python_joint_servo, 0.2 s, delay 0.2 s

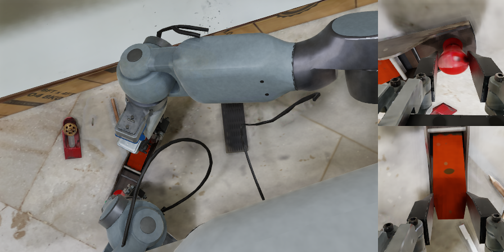R joints -20 81 -60 69 -23 -13 -64, 294 90 53, -18 14 -97, 66 75 -1, 34. L joints 83 -60 12 -104 103 -1 65, 187 179 30, 25 14 -96, -56 83 -3, 30. Camera 115 49 1191, 15 -5 -99, -30 -95 0
right.servo_j([-0.349, 1.417, -1.039, 1.202, -0.404, -0.226, -1.123])
right.gripper.move(0.034)
left.servo_j([1.456, -1.043, 0.204, -1.811, 1.790, -0.020, 1.141])
left.gripper.move(0.030)

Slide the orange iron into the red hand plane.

right.servo_j([-0.362, 1.435, -1.048, 1.189, -0.412, -0.238, -1.113])
right.gripper.move(0.000)
left.servo_j([1.456, -1.044, 0.206, -1.807, 1.786, -0.024, 1.142])
left.gripper.move(0.000)
